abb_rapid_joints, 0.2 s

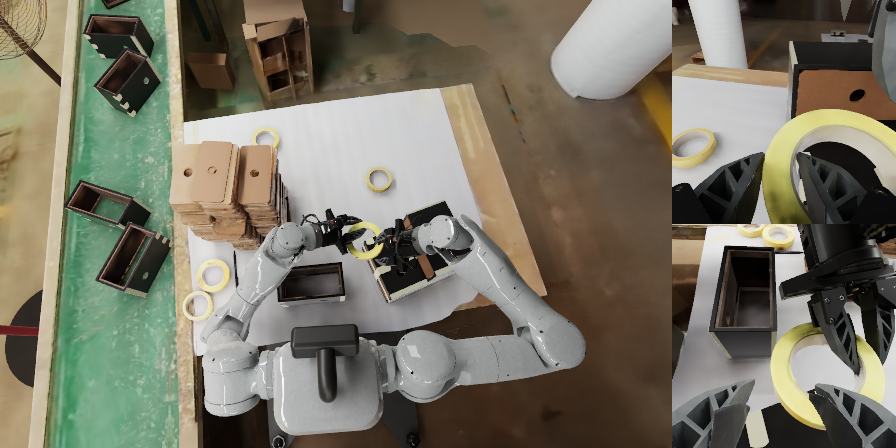R joints -28 -3 27 -125 43 26 61, 308 -165 239, 6 61 -79, 100 -3 6, 48. L joints 69 -69 -54 -109 -13 42 -40, 402 -119 194, 27 -87 -42, -95 -30 0, 24. Camera 46 -18 1278, 32 -2 -95, -5 -100 0
T_ROB_R: MoveAbsJ [-27.8,-2.5,27.1,-125.3,42.5,26.0,60.9], vmax, fine, tool0;
T_ROB_R: g_MoveTo 47.6;
T_ROB_L: MoveAbsJ [68.7,-69.0,-54.5,-109.0,-13.2,42.5,-39.8], vmax, fine, tool0;
T_ROB_L: g_MoveTo 23.7;

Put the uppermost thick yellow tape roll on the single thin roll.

T_ROB_R: g_MoveTo 46.9;
T_ROB_L: MoveAbsJ [67.5,-70.4,-53.5,-107.5,-12.7,42.4,-39.6], vmax, fine, tool0;
T_ROB_L: g_MoveTo 0.0;
